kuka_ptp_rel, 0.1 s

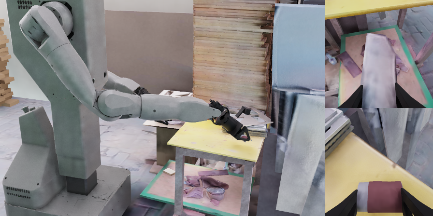R joints -42 -9 47 54 -30 -35 5, 803 55 619, 62 41 -67, 56 -83 1, 52. L joints -37 25 3 -111 16 16 12, 381 298 543, 80 -26 -55, -31 -95 0, 38. Torso joints -480. Base. Camera 903 -1496 1307, -28 90 -34, 96 30 0

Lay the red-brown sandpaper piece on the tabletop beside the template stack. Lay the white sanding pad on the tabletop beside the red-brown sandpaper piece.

R: PTP_REL {A1 -1.19, A2 1.78, A3 0.01, A4 -4.31, A5 0.07, A6 1.52, A7 0.01}
R: GRIP(39.1)
L: PTP_REL {A1 -0.91, A2 0.20, A3 1.29, A4 -2.63, A5 0.65, A6 0.97, A7 0.04}
L: GRIP(26.8)
